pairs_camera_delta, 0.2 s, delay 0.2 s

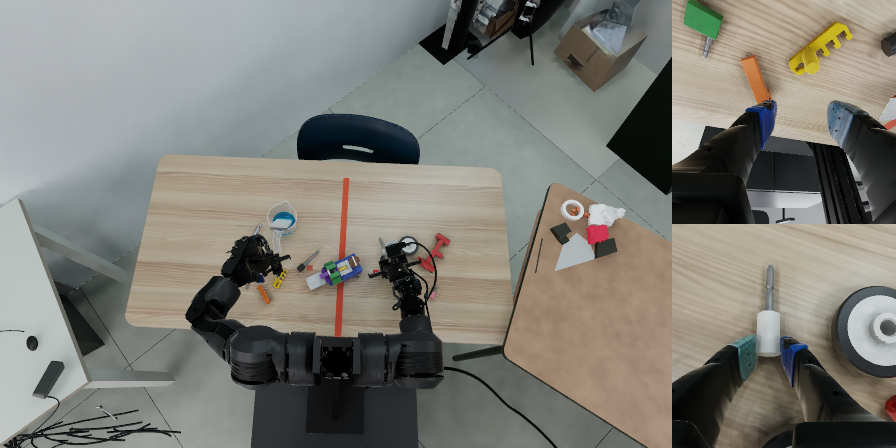R 163 105 1358, -19 -39 90, 96 -27 9, 15. L -198 158 1269, 14 50 86, 95 -31 3, 36. Camera 1324, -1 -35 -94

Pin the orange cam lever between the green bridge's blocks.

R: position x=+0 y=+0 z=+0 grip=-15 | L: position x=-23 y=+10 z=+10 rotation rx=-2.9 ry=-3.8 rz=-6.9 grip=-1
